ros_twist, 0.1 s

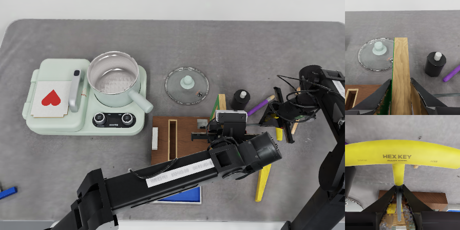R 357 -284 81, 0 45 -89, -100 -5 -3, 6. L 319 -135 193, 86 0 -50, 0 -100 0, 18. Camera 8 12 849, 44 -2 -90, 1 -100 3

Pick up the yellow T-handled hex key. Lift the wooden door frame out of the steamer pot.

right_twist: {linear: {x: -0.089, y: -0.096, z: 0.038}, angular: {x: 0.00, y: 0.00, z: 0.29}}
right_gripper: {position: 0.000}
left_twist: {linear: {x: 0.000, y: 0.000, z: 0.000}, angular: {x: 0.00, y: 0.00, z: 0.00}}
left_gripper: {position: 0.000}
